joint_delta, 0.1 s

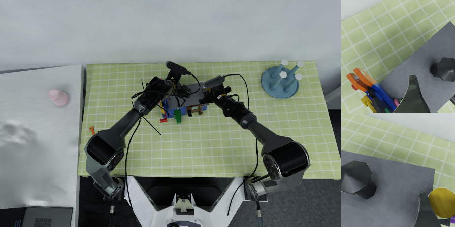R joints 24 96 -53 32 4 -33, 408 -118 136, 67 31 -68, 42 -91 -1, 30. L joints -38 105 -95 5 51 -11, 393 11 199, 43 -28 -86, -50 -87 3, 47. Camera -4 -1 999, 33 5 -94, 0 -100 -6

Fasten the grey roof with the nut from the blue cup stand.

R505499500349499669497 L500500500500500500501
